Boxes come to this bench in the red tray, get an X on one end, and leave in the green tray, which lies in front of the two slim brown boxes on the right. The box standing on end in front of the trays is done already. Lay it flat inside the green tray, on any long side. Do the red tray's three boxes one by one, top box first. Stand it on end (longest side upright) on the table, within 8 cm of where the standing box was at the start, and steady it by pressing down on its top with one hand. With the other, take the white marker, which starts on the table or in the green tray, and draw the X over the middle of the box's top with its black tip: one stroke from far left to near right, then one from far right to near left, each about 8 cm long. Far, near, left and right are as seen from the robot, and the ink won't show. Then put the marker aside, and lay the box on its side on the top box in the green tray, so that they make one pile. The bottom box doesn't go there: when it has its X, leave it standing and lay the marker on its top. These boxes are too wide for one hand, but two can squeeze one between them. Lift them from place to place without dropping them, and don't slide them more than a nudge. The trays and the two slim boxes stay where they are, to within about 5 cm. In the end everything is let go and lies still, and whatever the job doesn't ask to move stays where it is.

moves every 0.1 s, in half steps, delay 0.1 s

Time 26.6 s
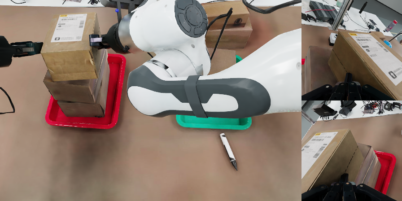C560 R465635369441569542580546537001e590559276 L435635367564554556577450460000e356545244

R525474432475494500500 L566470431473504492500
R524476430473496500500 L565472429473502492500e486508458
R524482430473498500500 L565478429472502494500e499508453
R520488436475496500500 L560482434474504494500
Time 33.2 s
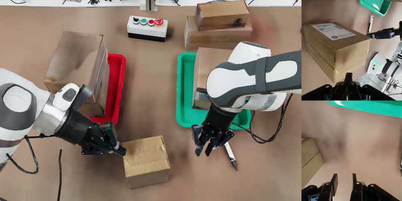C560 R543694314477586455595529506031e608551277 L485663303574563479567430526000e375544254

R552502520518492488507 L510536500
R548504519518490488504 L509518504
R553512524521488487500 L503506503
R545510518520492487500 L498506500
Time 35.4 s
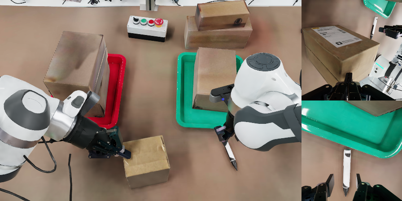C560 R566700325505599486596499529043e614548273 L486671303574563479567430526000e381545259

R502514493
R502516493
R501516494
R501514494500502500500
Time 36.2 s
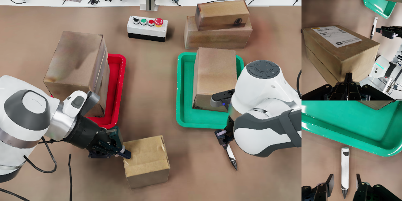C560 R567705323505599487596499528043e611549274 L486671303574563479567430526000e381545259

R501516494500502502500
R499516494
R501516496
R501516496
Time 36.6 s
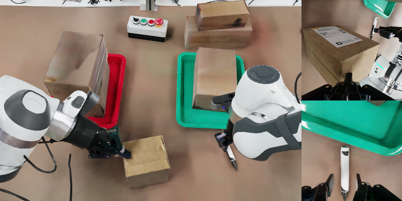C560 R567708322504599487596499527043e610549275 L486671303574563479567430526000e381545259

R501512498
R500512498
R500514498
R500516498
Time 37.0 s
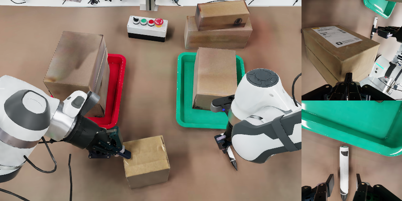C560 R568710321504599487596499527043e608550276 L486671303574563479567430526000e381545259

R500516498
R500516498
R500516498
R498514499
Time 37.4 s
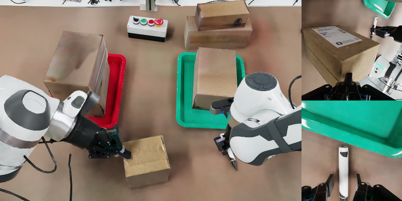C560 R568713320504599487596499527043e606552278 L486671303574563479567430526000e381545259

R498512500
R500512500
R500500500
hold
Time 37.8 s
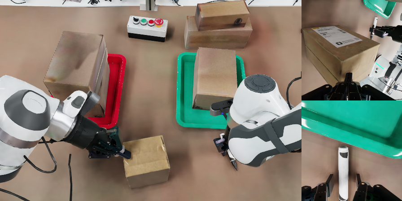C560 R568714321504599487596499527043e605552279 L486671303574563479567430526000e381545259

R498494500
hold
hold
hold
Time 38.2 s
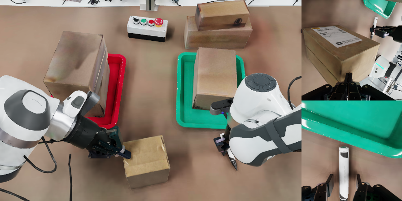C560 R568713321504599487596499527043e606552278 L486671303574563479567430526000e381545259

hold
R500496500500500500493 L500504500
R500492500500502500493 L500508500
R500494500500502500460 L500508500
R502498500500500500465 L500506500
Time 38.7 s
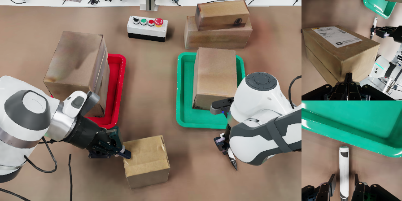C560 R568712321504599487597500526033e606551278 L486671303575563479566430526000e381545259

R502502500500500498467 L500506498
R500502500500500500477 L500506498
R500502502500500500484 L500506498
R500502502500500500484 L500506498
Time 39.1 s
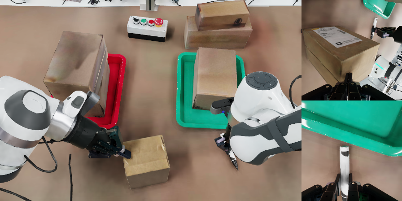C560 R568712321504599487596500526016e607551277 L486671303575563479566430526000e381545259

R500502500500500500484 L500506498
L500506498
L500506498
L500506498
L500506498
L500506498
L500506498
L500506498
L500506498
L500506498
L500506498
L500506498
L500506498
R500482500500496502490 L500506498
R500462500501494504490 L500506498
R494432501502484510490 L500506498
R490416500504476516490 L500506498
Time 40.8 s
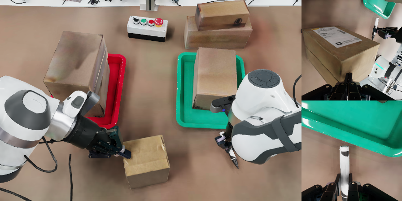C560 R567706321501599488595503533016e612549274 L486671303575563479566430526000e381545259

R480428503505472519490 L500506498
R473446500505470521490 L500506498
R467460502503470522490 L500506498
R468460504505470521490 L500506498
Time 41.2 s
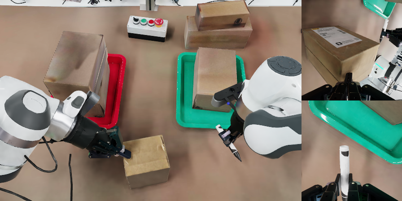C560 R561693322489599491584514553016e621545266 L486671303575563479566430526000e381545259

R467456502505470521490 L500506498
R467458502505470521490 L500506498
R467458502503468522490 L500506498
R466458504503468522490 L500506498
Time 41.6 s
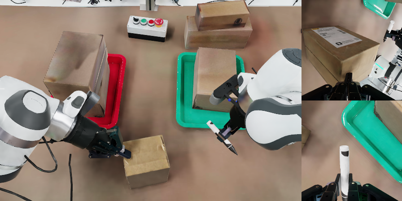C560 R554685323476597491566523571016e626544262 L486671303575563479566430526000e381545259

R466458502504470524490 L500506498
R466458502504470524490 L500506498
R467458502504468524490 L500506498
R464456503503468522490 L500506498
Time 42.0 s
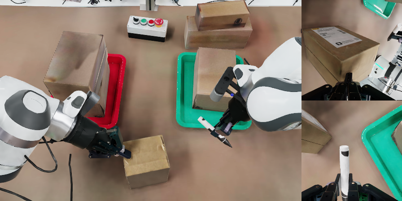C560 R547677325464592488544529585016e628544261 L486671303575563479566430526000e381545259

R465458500503470522490 L500506498
R465460498503468522490 L500506498
R465460498504468524490 L500506498
R465460498504470524490 L500506498
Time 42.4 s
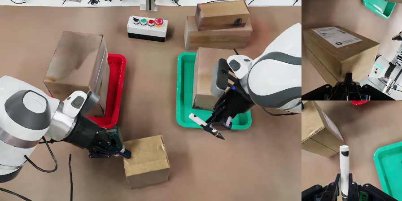C560 R540669325453586481518530593016e629544262 L486671303575563479566430526000e381545259

R464466496505470521490 L500506498
R462468495505468521490 L500506498
R461466493503468522490 L500506498
R461466493504468524490 L500506498
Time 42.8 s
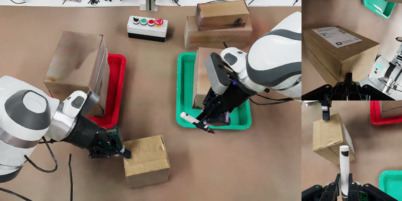C560 R533663324446580473492527596016e628544263 L486671303575563479566430526000e381545259

R462468488503468522490 L500506498
R460470487505470521490 L500506498
R459472485505468521490 L500506498
R459472485504468524490 L500506498
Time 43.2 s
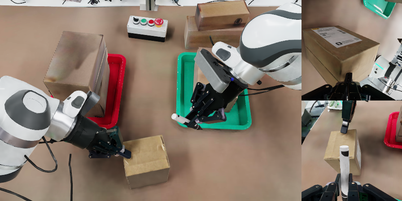C560 R525657322442572463466519592016e623545266 L486671303575563479566430526000e381545259

R460474481503468522490 L500506498
R458476481503470522490 L500506498
R457476475505470521490 L500506498
R457478475505468521490 L500506498
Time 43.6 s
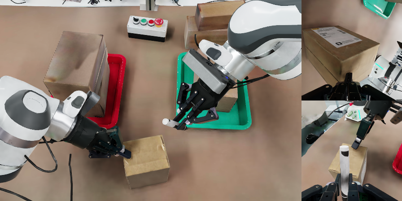C560 R516653317441564452443509582016e618546270 L486671303575563479566430526000e381545259

R457480475505468521490 L500506498
R457480473503468522490 L500506498
R456482469503468522490 L500506498
R457482467503468522490 L500506498
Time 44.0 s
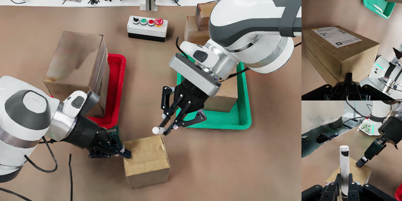C560 R507650312444557440425496566016e610549273 L486671303575563479566430526000e381545259

R455482468505470521490 L500506498
R456484469505470521490 L500506498
R473490482503482512490 L500506498
R476500487500486508490 L500506498
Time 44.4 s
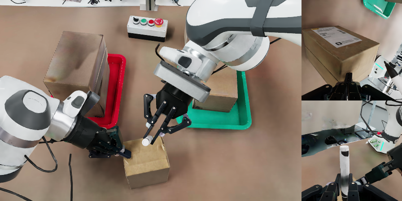C560 R498648306449552432415484550016e603552276 L486671303575563479566430526000e381545259

R477506489503484512490 L500506498
R470506485503482512490 L500506498
R475508490502488508490 L500506498
R486502495499492504490 L500506498
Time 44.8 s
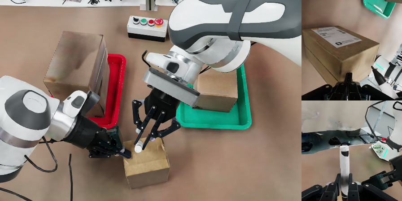C560 R493651303453551428412477541016e598555279 L486671303575563479566430526000e381545259

R491504498 L500506498
R492506500500496502490 L500506498
R493506498 L500506498
R494504499501498504490 L500506498
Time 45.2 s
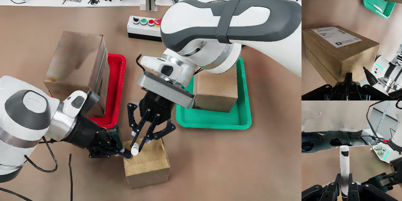C560 R491653303454550427411476539016e595557280 L486671303575563479566430526000e381545259

R492506500501496504490 L500506498
R494504499 L500506498
L500506498
R504492499 L500506498
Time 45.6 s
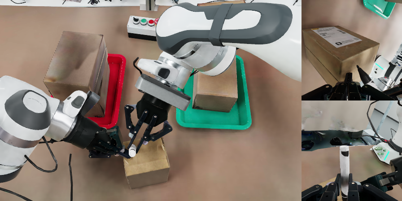C560 R490655303455550426411474537016e594558281 L486671303575563479566430526000e381545259

R504492499 L500506498
R504492499 L500506498
R504496499 L500506498
L500506498
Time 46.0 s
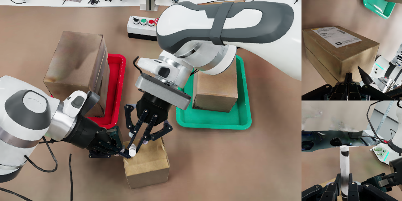C560 R490654303455550426411474537016e594558281 L486671303575563479566430526000e381545259

L500506498
L500506498
L500506498
L500506498
R500504500 L500506498
R500506500 L500506498
R500510500 L500506498
R499514502 L500506498
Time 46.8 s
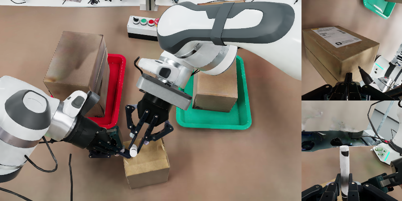C560 R490654303455550426411474537016e594558281 L486671303575563479566430526000e381545259

R499516502 L500506498
R496514501 L500506498
R496510501 L500506498
R496512501 L500506498
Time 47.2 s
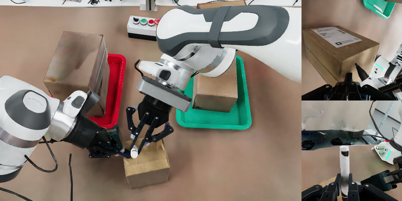C560 R491657303455550426411474537016e593559282 L486671303575563479566430526000e381545259

R496514501 L500506498
R496516501 L500506498
R500500500 L499506496
L499504496
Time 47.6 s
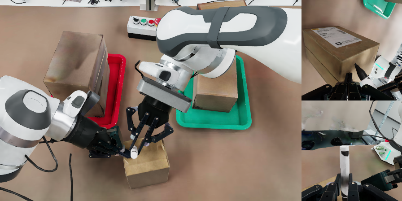C560 R491657303455549426411474537016e593559282 L486671303575563479566430526000e381545259

L499504496
L499504496
L499504496
L499506496
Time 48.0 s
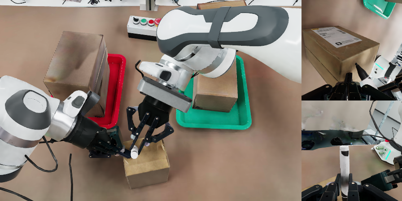C560 R491657303455550426411474537016e594559282 L486671303575563479566430526000e381545259

L499506496
R501502496 L499506496
R504504491 L499506496
R514502482 L499506496
R523504476 L499506496
R528504471 L497506497
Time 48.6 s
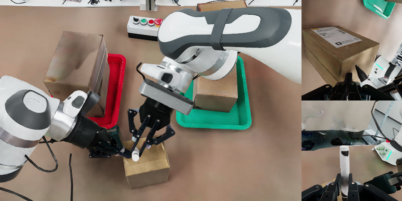C560 R493657300455549426411474537016e595557280 L486671303575563479566430526000e381545259

R529504468 L497506497
R529506468 L497506497
R531506468 L497506497
R530508470 L497506497
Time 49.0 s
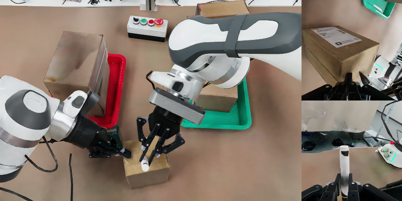C560 R499657294455549426411474537016e600554277 L486671303575563479566430526000e381545259

R529508468 L497506497
R526508473 L497506497
R523508476 L497506497
R517510484 L497506497
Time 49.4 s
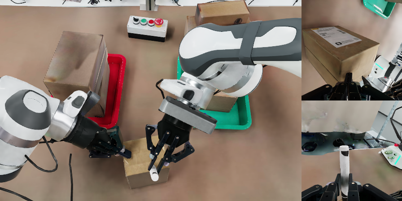C560 R503657290454549426411473537016e604551274 L486671303575563479566430526000e381545259

R511510487 L497506497
R506502492 L498506499
R505494495 L498506499
R503476505 L498506499
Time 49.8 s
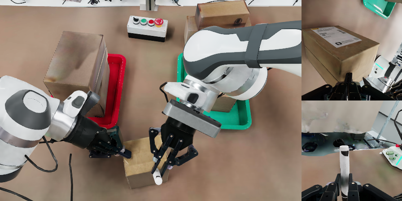C560 R505657288455549426411474537016e606550273 L486671303575563479566430526000e381545259

R499460515 L498506499
R500468541 L498506499
R501488564 L498506499
R499504558 L498506499
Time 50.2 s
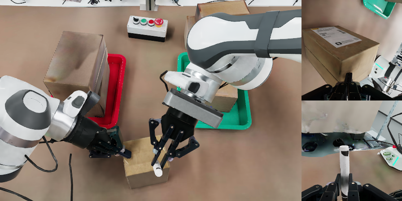C560 R505651296454550427411474538016e607550274 L486671303575563479566430526000e381545259

R497514540 L497506497
R496524528 L497506497
R498530519 L497506497
R500526510 L497506497
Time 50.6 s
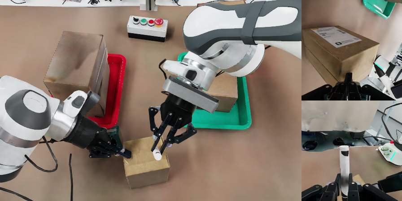C560 R505656303455550426411474537016e603553279 L486671303575563479566430526000e381545259

R500514498 L498506499
R496508499e503504512 L498506499
R493508496e502502510 L497506497
R491508490 L497506497
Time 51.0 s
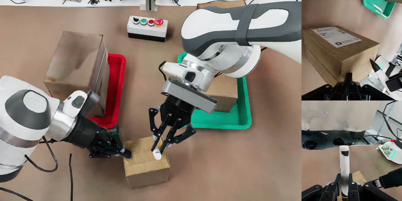C560 R504657302454549426411474537016e601554280 L486671303575563479566430526000e381545259

R483508479 L497506497
R472508470 L497506497
R469508466 L497506497
R469508466 L497506497
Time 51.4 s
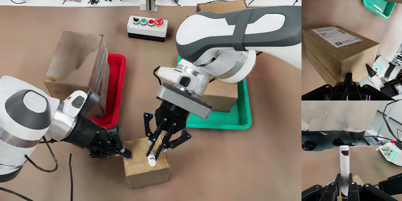C560 R500657297455550426411474537016e601554280 L486671303575563479566430526000e381545259

R469510464 L497506497
R468510462 L497506497
R469510464 L497506497
R469510466 L497506497
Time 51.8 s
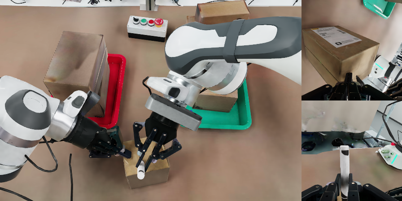C560 R494658290455550426411474537016e599554278 L486671303575563479566430526000e381545259

R473510472 L497506497
R476510475 L498506499
R484510483 L498506499
R489508490 L498506499
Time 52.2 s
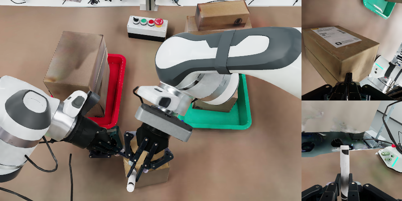C560 R489658286455550426411474537016e598555277 L486671303575563479566430526000e381545259

R495496497 L498506499
R498488499 L498506499
R506458499 L498506499
R516434498 L498506499
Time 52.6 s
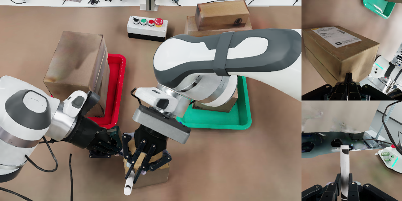C560 R489656285455550426411474537016e599554276 L486671303575563479566430526000e381545259

R516450498 L498506499
R508486500 L497506497
R500512498 L498506499
R496506501 L498506499
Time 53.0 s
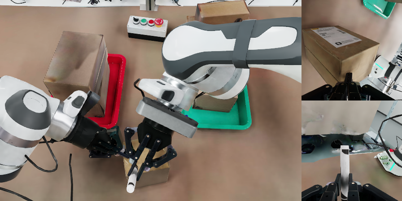C560 R491650285455550426411474537016e603551274 L486671303575563479566430526000e381545259

R496494501 L497506497
L497506497
L498506499
L498506499
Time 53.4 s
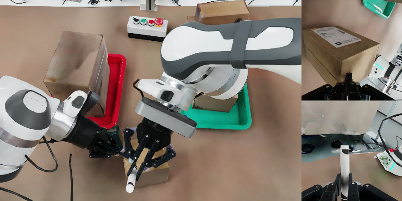C560 R491649285455550426411474537016e603551273 L486671303575563479566430526000e381545259

L498506499
L497506497
R519502504503502497490 L498506499
R537502508507504494490 L498506499
R559504515514506488490 L498506499
R568506517519506485490 L498506499
R563510516519504485490 L498506499
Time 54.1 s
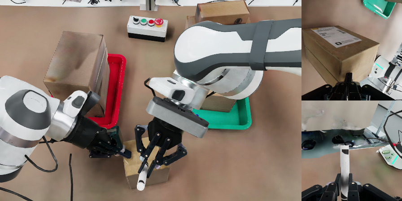C560 R501650288456559432411477538016e610548270 L486671303575563479566430526000e381545259

R561518516517506486490 L498506499
R562528520519506483490 L498506499
R560530519519506485490 L498506499
R551536517519506485490 L498506499
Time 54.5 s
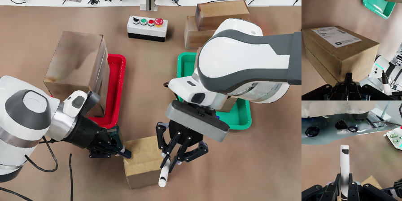C560 R513654292460571442410482540016e618545264 L486671303575563479566430526000e381545259

R546548520521506483490 L498506499
R542554519521506483490 L498506499
R533552517519506483490 L498506499
R531558519517506484490 L497506497
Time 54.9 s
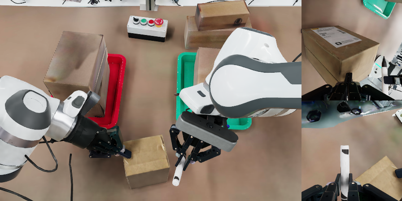C560 R522664295466582454410487542016e621544262 L486671303575563479566430526000e381545259

R531568519519504483490 L498506499
R517542512512502491490 L498506499
R521536511512502489490 L498506499
R530542515515504486490 L498506499
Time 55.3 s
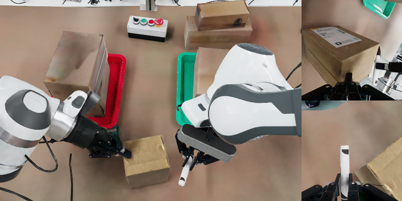C560 R527674298473589462410491543016e619545262 L486671303575563479566430526000e381545259

R544564520521504483490 L498506499
R525540510514502490490 L498506499
R526534512512502491490 L498506499
R535540516516504488490 L498506499
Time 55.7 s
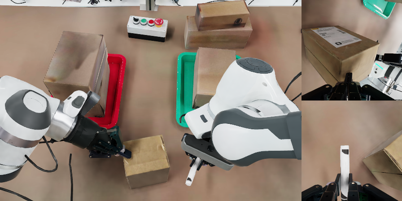C560 R533683300479594472411494544016e618545263 L486671303575563479566430526000e381545259

R549560517521504483490 L498506499
R527538510514502488490 L498506499
R523532511514502490490 L498506499
R535538516518504488490 L498506499
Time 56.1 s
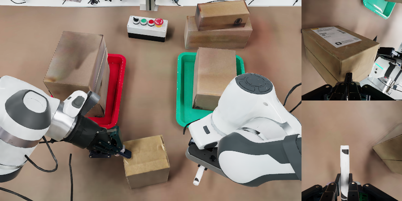C560 R541691303488598483411497546016e616546264 L486671303575563479566430526000e381545259

R544548514519504485490 L498506499
R533548511514502488490 L498506499
R521542511510502491490 L498506499
R519538512509502494490 L498506499
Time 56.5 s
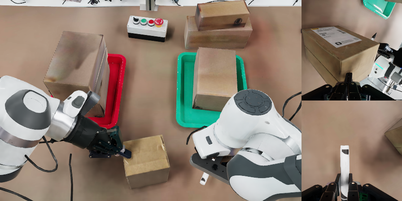C560 R548700305496600493412500548016e613546265 L486671303575563479566430526000e381545259

R510534508505500497490 L497506497
R501528504 L498506499
R499530502 L498506499
R497524503 L498506499
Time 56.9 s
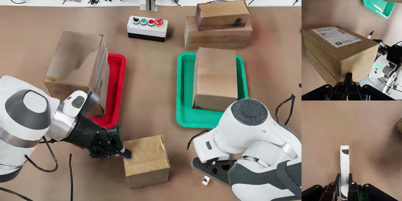C560 R551707306498600496413501549016e608548269 L486671303575563479566430526000e381545259

R498516500 L498506499
R498510500 L498506499
R496514501 L498506499
R496516501 L498506499
